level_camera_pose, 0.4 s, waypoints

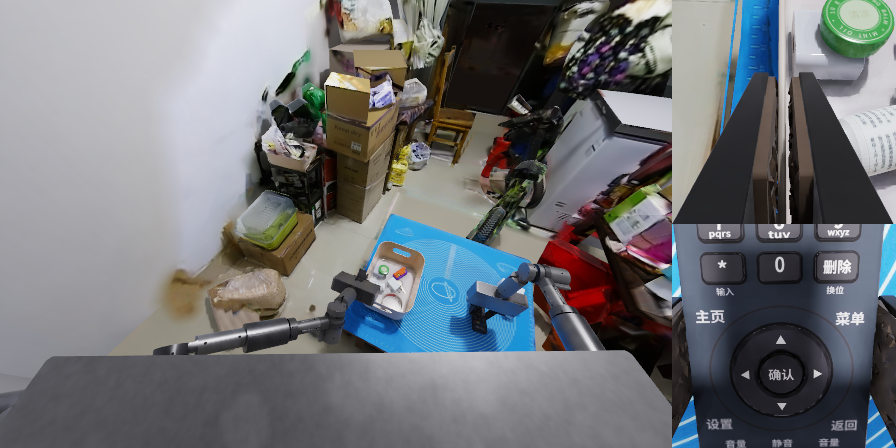R 532 864 321, 1 100 -1, 93 -1 -37, 47. L 109 805 437, 38 64 67, 89 -7 -44, 2. Base. Camera 912, 0 75 66, 100 1 0
R633716330501600499593499463047 L527701359538564567589493456002 B500500500

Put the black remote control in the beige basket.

R601697343500600499593500463003 L527701359538564567589493456000
